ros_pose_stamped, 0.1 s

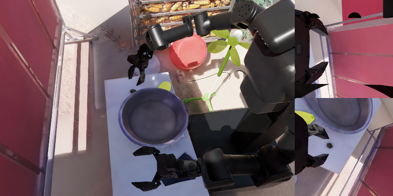R 534 -360 98, 33 22 -92, 60 -80 3, 69. L 593 246 276, 95 -12 -28, -13 -99 0, 108. Camera 556 480 1081, -8 -58 -81, -99 12 1
right_pose: {position: {x: 0.5341, y: -0.3603, z: 0.0982}, orientation: {x: -0.927, y: -0.315, z: -0.195, w: 0.052}}
right_gripper: {position: 0.0693}
left_pose: {position: {x: 0.5932, y: 0.2463, z: 0.2758}, orientation: {x: 0.797, y: -0.049, z: 0.600, w: 0.039}}
left_gripper: {position: 0.1078}

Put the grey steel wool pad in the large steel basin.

right_pose: {position: {x: 0.5413, y: -0.3641, z: 0.0819}, orientation: {x: -0.921, y: -0.347, z: -0.171, w: 0.050}}
right_gripper: {position: 0.0697}
